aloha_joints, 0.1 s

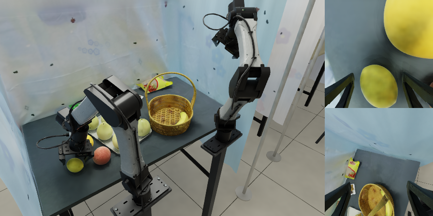R joints -43 59 94 -83 1 41, 154 -373 369, 49 -46 -74, -87 -23 -43, 91. L joints 15 94 49 -29 -11 32, 305 345 38, 23 26 -94, -23 -92 -31, 79. Camera -384 459 719, 62 -53 -58, -65 -76 -1
[0.261, 1.632, 0.860, -0.498, -0.193, 0.563, 0.81, -0.744, 1.024, 1.636, -1.449, 0.012, 0.710, 0.93]

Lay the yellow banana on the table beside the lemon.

[0.261, 1.632, 0.861, -0.500, -0.194, 0.563, 0.81, -0.744, 1.024, 1.636, -1.449, 0.012, 0.710, 0.93]
